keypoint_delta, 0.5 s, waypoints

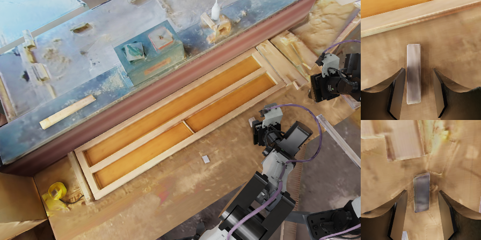R 458 874 408, -21 84 51, 93 1 36, 46. L 224 868 270, -21 56 80, 97 -1 26, 41. Camera 899, -7 94 33, 100 8 0

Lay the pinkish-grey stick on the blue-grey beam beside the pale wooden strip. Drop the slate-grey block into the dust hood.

R500508497497498502506497505 L495508493503504499495502497
